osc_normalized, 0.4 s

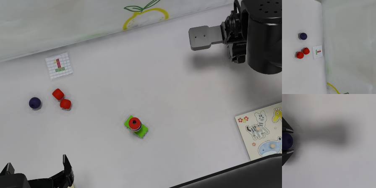R 393 -296 21, -1 -9 -100, 99 -17 1, 29. L 250 230 174, 79 -11 -60, -14 -99 0, 107. Camera 179 27 928, 18 -5 -98, -28 -96 0

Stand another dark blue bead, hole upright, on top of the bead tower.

[0.000, 0.001, 0.032, 0.000, 0.000, 0.000, 1.00, 0.000, 0.000, 0.000, 0.000, 0.000, 0.000, -1.00]
